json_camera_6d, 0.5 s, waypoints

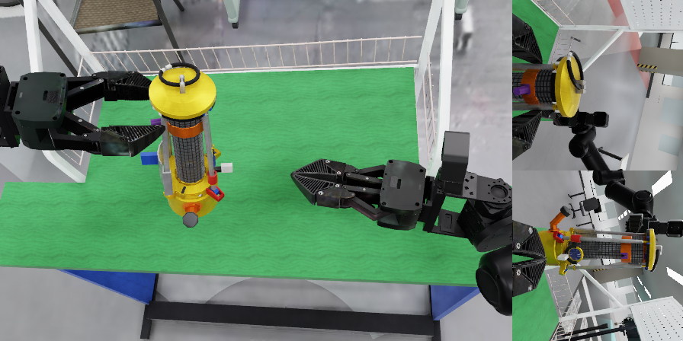R 60 11 707, -96 -17 24, 27 -80 54, 0. L -113 -73 622, 98 -1 18, 11 81 -57, 57. Camera 874, -16 -39 -91
{"right": {"position": [0.060, 0.011, 0.707], "rotation": [-0.098, -0.578, -0.810, 0.274, -0.798, 0.536], "gripper": 0.000}, "left": {"position": [-0.113, -0.073, 0.622], "rotation": [0.141, -0.582, -0.801, 0.109, 0.813, -0.571], "gripper": 0.057}}

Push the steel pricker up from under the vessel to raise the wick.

{"right": {"position": [0.022, -0.002, 0.693], "rotation": [0.089, -0.565, -0.820, 0.253, -0.784, 0.567], "gripper": 0.000}, "left": {"position": [-0.115, -0.119, 0.553], "rotation": [0.129, -0.616, -0.777, 0.086, 0.788, -0.610], "gripper": 0.016}}
